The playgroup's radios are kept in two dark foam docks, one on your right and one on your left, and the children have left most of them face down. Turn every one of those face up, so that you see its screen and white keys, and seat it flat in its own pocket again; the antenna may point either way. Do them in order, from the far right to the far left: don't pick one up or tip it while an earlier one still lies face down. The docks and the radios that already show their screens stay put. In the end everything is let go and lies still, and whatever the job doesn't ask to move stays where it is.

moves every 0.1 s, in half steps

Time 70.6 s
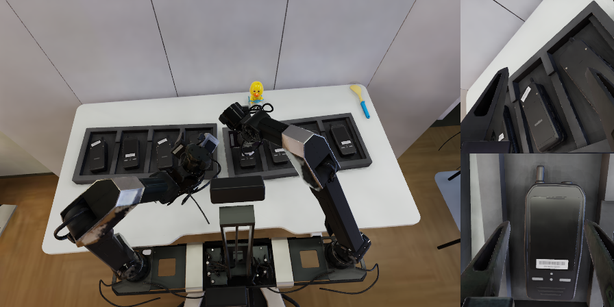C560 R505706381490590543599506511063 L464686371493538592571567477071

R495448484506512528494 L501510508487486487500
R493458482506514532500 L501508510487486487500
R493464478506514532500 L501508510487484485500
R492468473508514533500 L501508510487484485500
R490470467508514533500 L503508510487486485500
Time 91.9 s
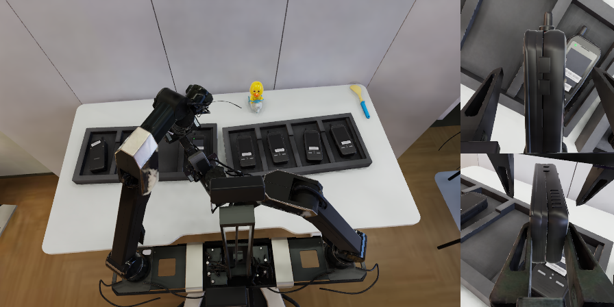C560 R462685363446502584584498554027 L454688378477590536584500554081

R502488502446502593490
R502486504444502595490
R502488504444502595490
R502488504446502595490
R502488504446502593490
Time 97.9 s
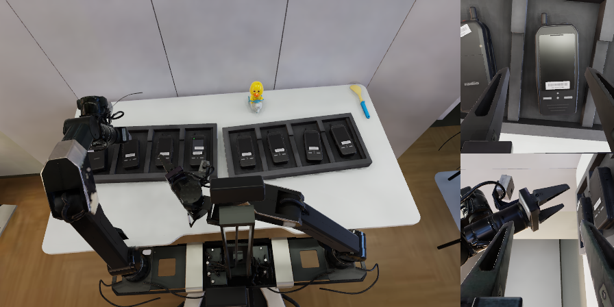C560 R442683351439499579498600500059 L399695378493588547599501514070

R460506497 L452494493504494500500
R464502498 L452496491504494500500
R462502498500496498500 L448496491
R460502495 L439496490504492500500
R468506498500496498500 L450496493504492500500
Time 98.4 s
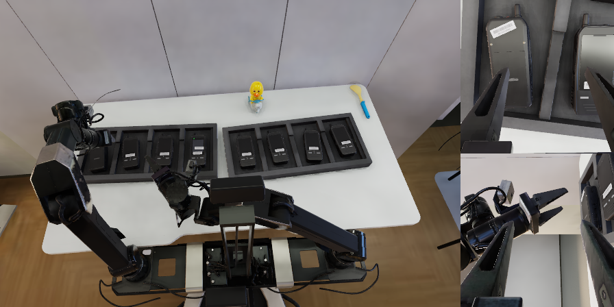C560 R433683351436499577498600500059 L386695375491587548598500518070

R480506499 L472496498
R482504499 L478498499
R480504499500496500500 L478498501
R480506497 L474498500
R484506499 L480498501502496500500
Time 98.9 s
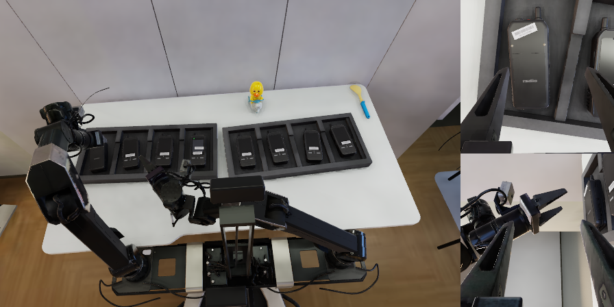C560 R429682350435499576498600500059 L380694375490587549598501520070

R486506499 L482500499
R488506499 L484500499
R488506499 L482500499
R486506499 L484498501
R490506497 L488498501
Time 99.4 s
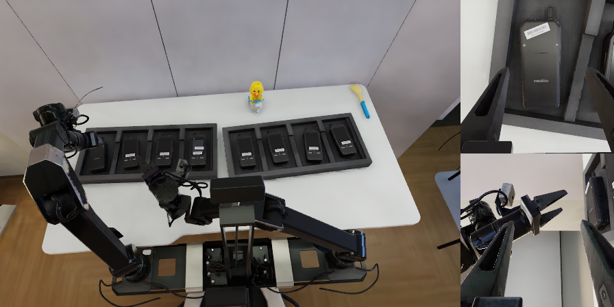C560 R426682350435499576498600500059 L377694374489586549598501521070

R496506500 L496498502
R498508500
R498506500
R498506502
R498508502
R498506500
hold
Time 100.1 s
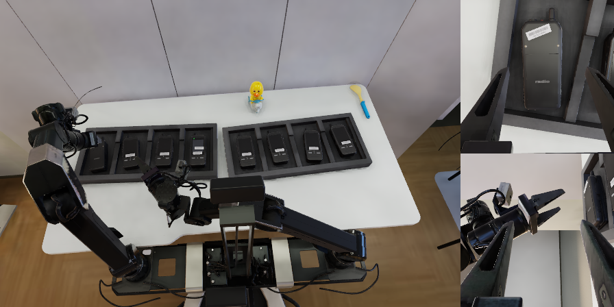C560 R426683350435499576499600500059 L377694374489586549598500521070

hold
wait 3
L498528506496498500500
L497554512490498497500
L497576518484500495500
L497584520482500497500
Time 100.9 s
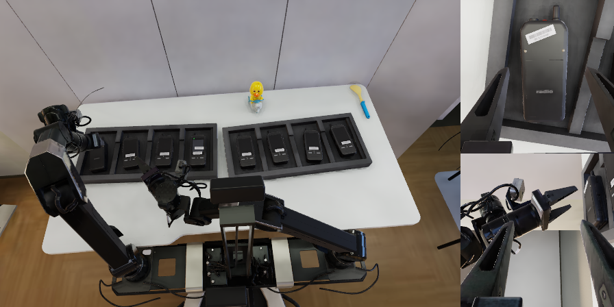C560 R426683350435499576499600500059 L375703377490589545598500521070

L499558514488500499500
L501548514
L499544518
L499540514
L501534508
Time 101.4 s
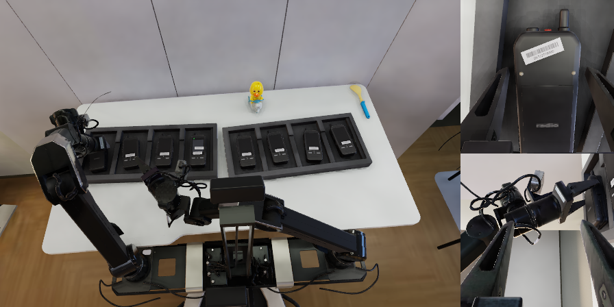C560 R426683350435499576498600500059 L375714380491591541598500521070

L500518504498498500460
L502508502500500500460
L502504500500500500460
L502504500500500500460
L504476500500498500460
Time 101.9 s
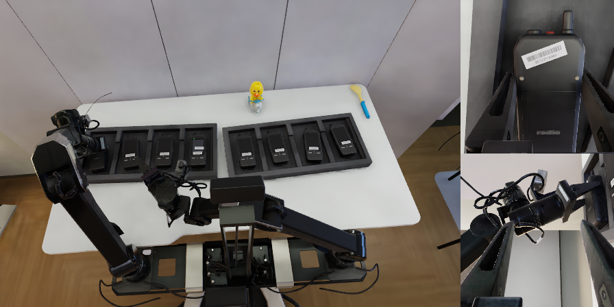C560 R426683350435499576499600500059 L375715380491591540597500522054

L508448499500496500460
L539424492502482502490
L563408490506470504490
L589410482506470504490
L591416480506468504490
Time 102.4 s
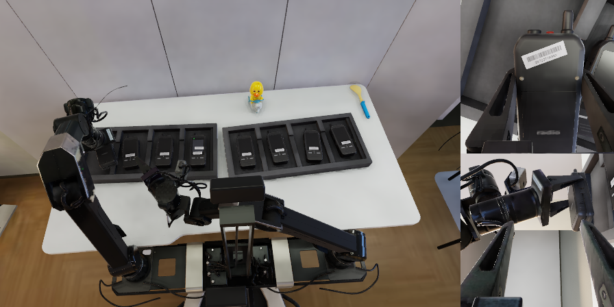C560 R426683350435499576499600500059 L387700376482592535589500546054

L594422478506470502490
L594426478506470502490
L577438483504476502490
L565448488504484502490
L534470496504492502490
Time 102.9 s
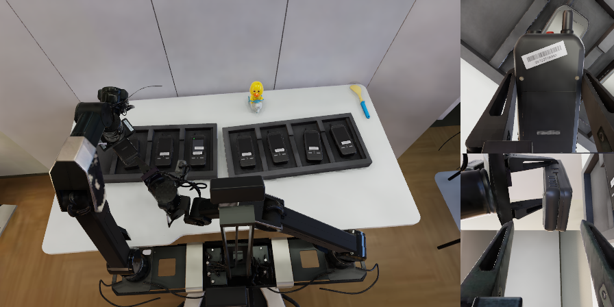C560 R426683350435499576499600500059 L406687371472591531575500566054

L514488501
L502496502
L498496500
L498494500
L498494500
L500494502
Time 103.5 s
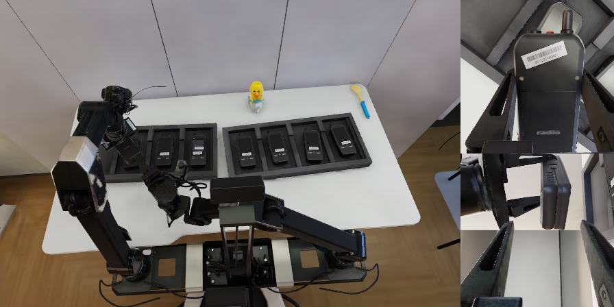C560 R426683350435499576499600500059 L407686371472591531575501566054

L500496500
hold
hold
hold
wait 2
R487500517
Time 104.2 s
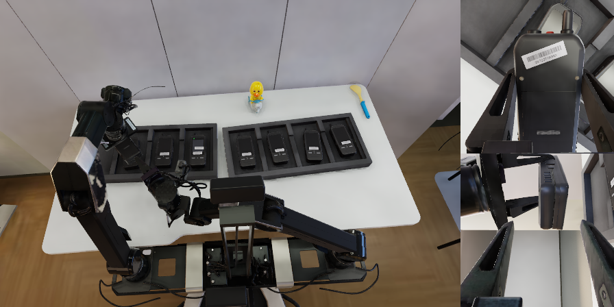C560 R425683350434499576499600500059 L407686371472591532575500566054

R472500534
R467502544
R473502550
R479498539
R486496525
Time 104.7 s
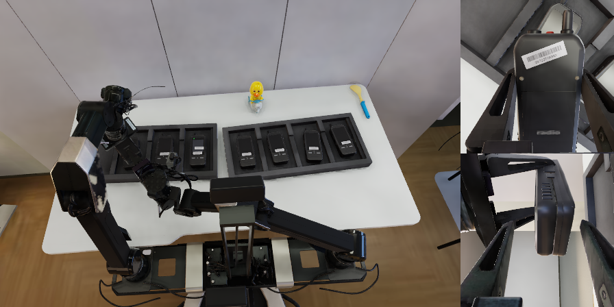C560 R418684357434500575499600500059 L407686371472591532575500566054

R493496516500498502460
R497496512500498500460
R501496512500502500460
R503492510500502504473
R505478508506502494474 L502502500498500498529
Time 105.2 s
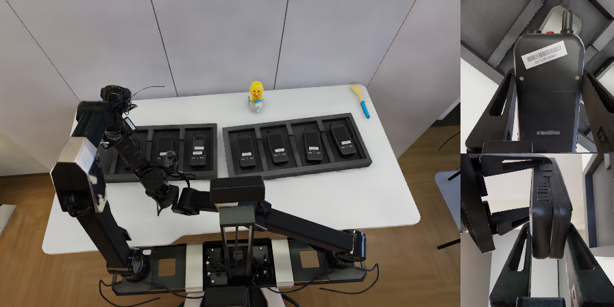C560 R417685358433501574502600500027 L406685371471590532575501566056

R505466508513502487474 L500500500498500498529
R505468508539502460490 L500502500498500500523
R505468508562500440490 L502502502500500500506
R505478508569500428490
R505480508571500426490
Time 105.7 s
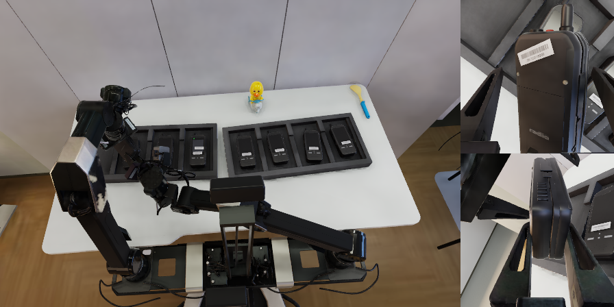C560 R417683358434503575552573544027 L406685371471590532575501566081

R503478508571500426490
R503478508571500426490
R505478508573500426490
R506482506571500424490
R506478506571500426490
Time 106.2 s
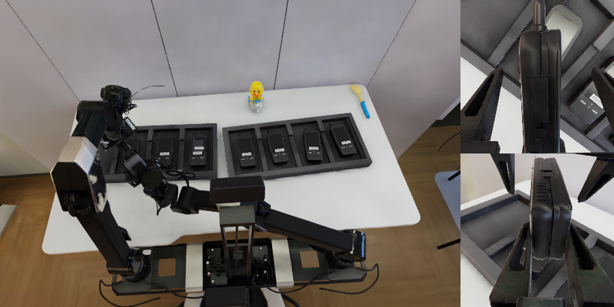C560 R417684358434503575573479565027 L406685371471591531575501566081

R504474506571498426490
R504474506571498426490
R506476506573500426490
R505480508571500426490
R505478508569500428490
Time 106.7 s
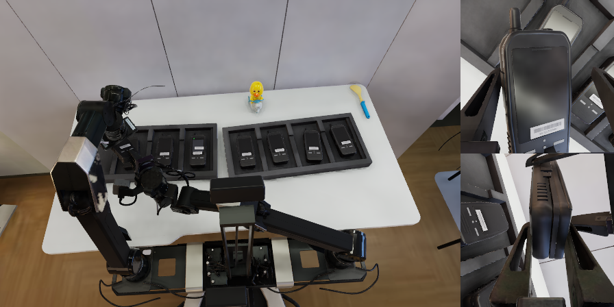C560 R417684358433503575522405523027 L406685371471591531575501566082

R505474508553500447490 L500500500500500500460
R505478508536500466490 L500500500500500500460
R504480504519500485490 L502500500500500500460
R498482496506498498490 L502500498498500500460
R498484494 L500502496498500500460
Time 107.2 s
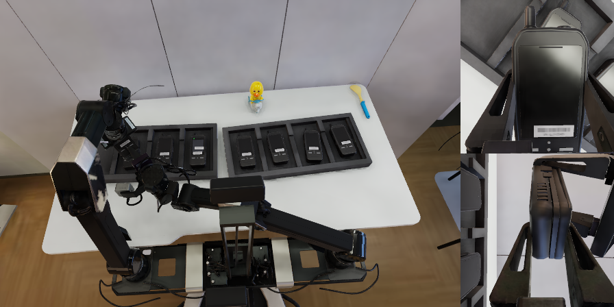C560 R418683361435502576499400502027 L406685372471590532575500567054

R498484494 L500504496498500500460
R501498492502498502534 L500502496
R501512490502498502534
R507512486500498502527 L484504505500508500490
R513510485500500500508 L465504518502514500490
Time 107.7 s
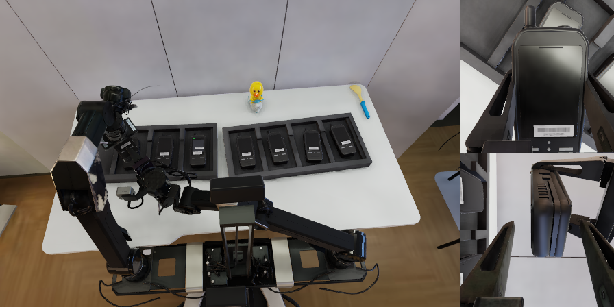C560 R419684358434500575500400500059 L405687372473591531578502562054

R519502483 L442512522504518500490
R521496479 L432520526504526500490
R521496477 L428528523502528500490
R521500479 L428530523502528498490
R521500481 L432536522502528498490
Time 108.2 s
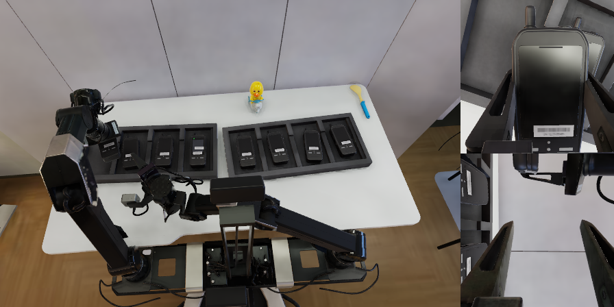C560 R423684353434500575500400500059 L391693378484591538593501537054

R519500483 L432542522502528500490
R517498485 L439548520502528500490
R515498487 L445550519502526500490
R510498493 L463534512502514500490
R506498498 L471532508502512498490
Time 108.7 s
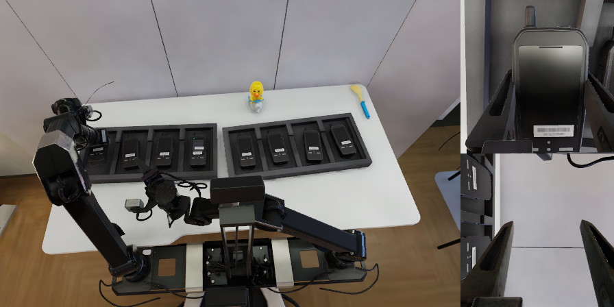C560 R426684350434500575500400500059 L381704381494592540599500514054

R502498504 L475530510502518500490
R502500504 L473530508502514500490
R502500504 L480526507502510500490
R502500504 L484522505
R502500504 L488516503
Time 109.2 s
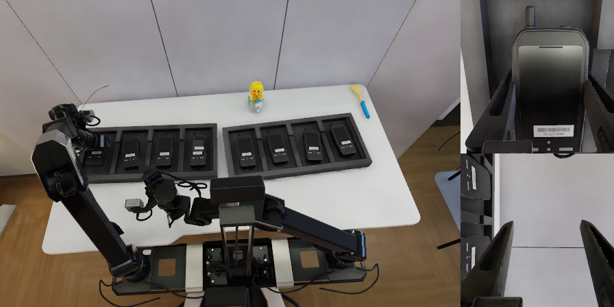C560 R426684350434500575500400500059 L377711382499592540600500503054

R502500504 L490512503
L492510503
L492510503
L492510503502502500490
L492506503
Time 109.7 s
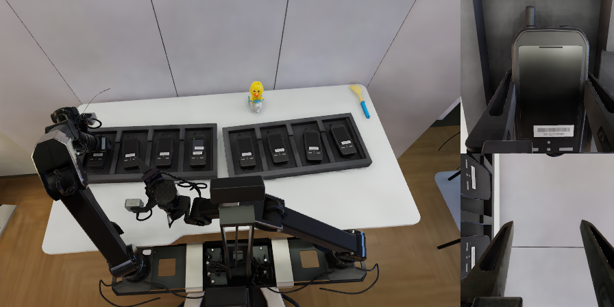C560 R426684350434500575500400500059 L377715382499592540600500502054

L490502503504498500518
L492500503504498502518
L492498501502498502514
L494496502
L496496502
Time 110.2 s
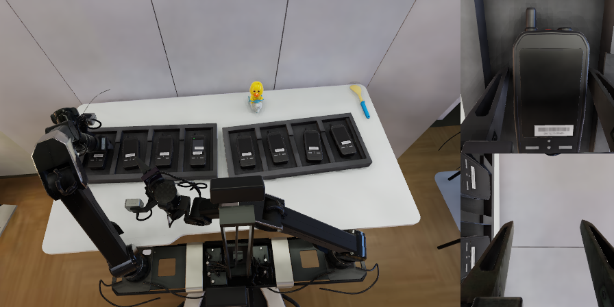C560 R426684350434500575500400500059 L377715383499591541600500502070

L496496500
L496496500
L496496502
L496498502
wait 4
L500472500
L500446500
L499414490
L499398478
L498408472
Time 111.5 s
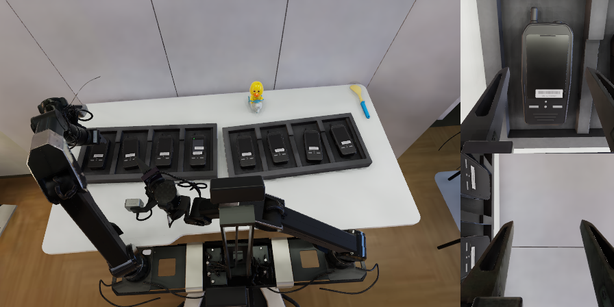C560 R426684350434500575500400500059 L376700380499592540600500503070

L500426470
L501462480
L500486494
hold
hold
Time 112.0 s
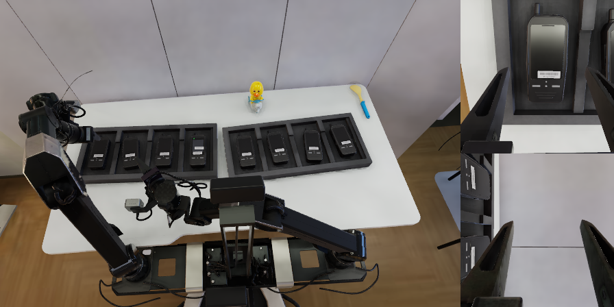C560 R426684350434500575500400500059 L376692377498591542600501504070

hold
hold
hold
hold
hold
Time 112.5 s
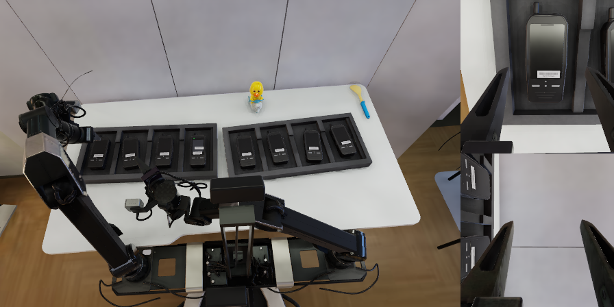C560 R426684350434500575500400500059 L376692377498591541600501503070

hold
hold
hold
hold
hold
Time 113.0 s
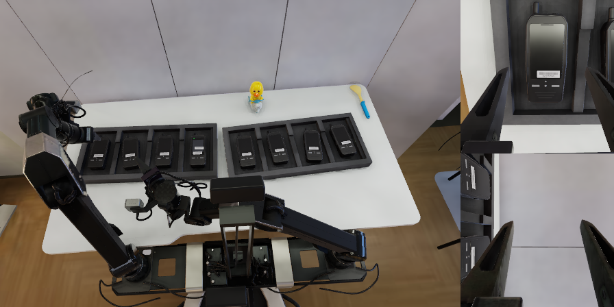C560 R426684350434500575500400500059 L376692377498591541600501503070

done
